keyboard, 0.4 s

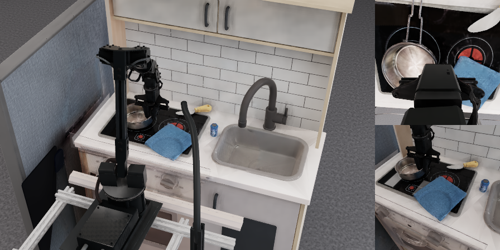R -102 889 1169, -1 100 0, 96 1 -26, 6. Camera 930, 0 62 78, 100 0 0

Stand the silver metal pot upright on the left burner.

> f5 k1 z20
